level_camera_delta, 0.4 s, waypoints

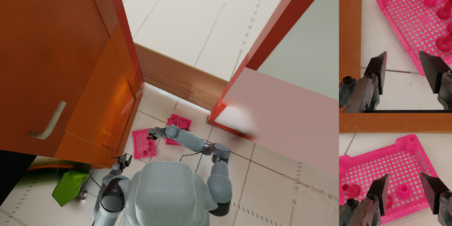R -181 1348 318, -68 73 9, 14 0 99, 41. L -331 1388 163, 21 71 68, 95 0 -30, 41. Camera 1491, 0 93 36, 100 0 0

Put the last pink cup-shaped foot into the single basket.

R501497499500500500501 L500500500500500500501
